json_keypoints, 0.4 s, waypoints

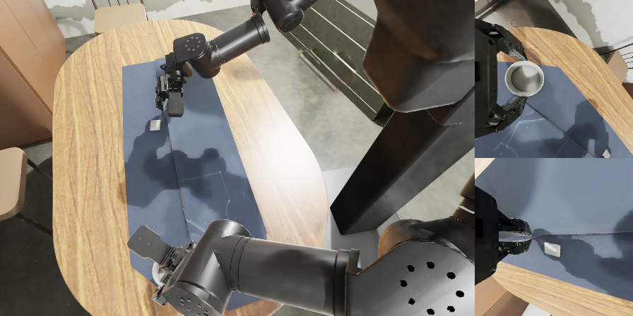R 533 -382 28, 32 -32 -89, 95 10 31, 9. L 524 214 25, 33 -27 -91, -63 -78 0, 87. Camera 390 397 749, -10 -57 -82, -99 17 1
{"right": {"points": [494.8, -344.2, 134.7, 519.3, -383.8, 23.1, 547.0, -381.0, 32.1]}, "left": {"points": [484.5, 246.3, 133.8, 490.3, 172.5, 25.2, 557.4, 256.1, 24.9]}}

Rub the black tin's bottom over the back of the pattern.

{"right": {"points": [494.5, -344.1, 134.4, 523.4, -383.4, 24.3, 542.3, -381.5, 30.4]}, "left": {"points": [492.7, 243.4, 130.8, 512.2, 184.6, 22.8, 554.1, 236.3, 22.7]}}
